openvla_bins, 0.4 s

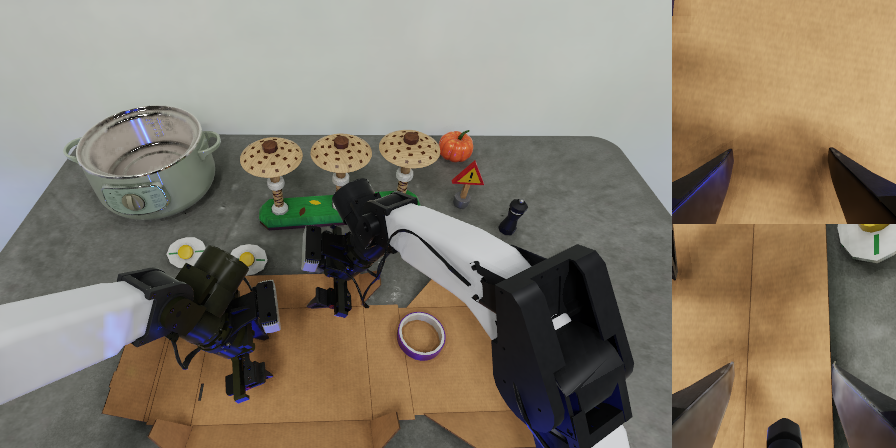R -39 112 665, -57 54 62, -2 -76 64, 60. L -113 207 599, 37 54 76, 21 74 -64, 59. Camera 605, 0 -65 -76

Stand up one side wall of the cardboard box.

126 125 113 131 128 130 0 128 128 128 128 128 128 173
